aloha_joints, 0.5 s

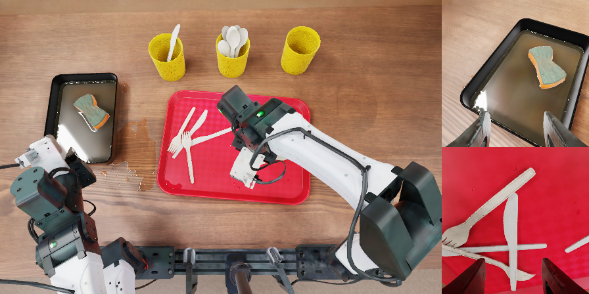R joints 41 101 72 -56 9 -115, 270 -60 87, 16 -7 -98, 44 90 0, 42. L joints 30 34 22 -18 1 1, 232 377 162, 76 40 -52, 47 -88 0, 41. Camera 55 30 790, 29 0 -96, -2 -100 -1
[0.522, 0.597, 0.379, -0.310, 0.022, 0.021, 0.44, 0.707, 1.766, 1.249, -0.977, 0.155, -2.014, 0.44]

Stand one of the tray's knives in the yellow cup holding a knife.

[0.522, 0.597, 0.379, -0.310, 0.022, 0.021, 0.43, 0.720, 1.837, 1.069, -0.686, 0.314, -2.005, 0.43]
